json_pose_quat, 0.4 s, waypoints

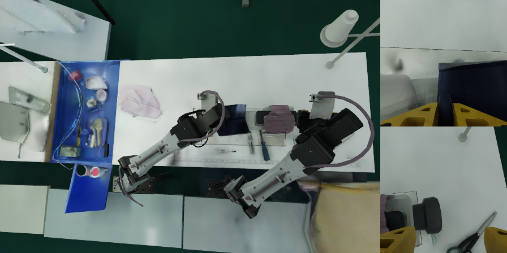R 286 -496 361, 57 -27 -78, -13 -96 24, 50. L 313 -182 237, 45 -29 -85, 1 -94 33, 9. Camera 137 -209 1151, 13 15 -98, 3 -99 -14
{"right": {"position": [0.286, -0.496, 0.361], "rotation": [0.133, 0.943, -0.026, 0.305], "gripper": 0.050}, "left": {"position": [0.313, -0.182, 0.237], "rotation": [0.161, 0.960, 0.041, 0.227], "gripper": 0.009}}

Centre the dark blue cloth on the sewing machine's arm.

{"left": {"position": [0.322, -0.189, 0.233], "rotation": [0.222, 0.962, 0.074, 0.139], "gripper": 0.000}}
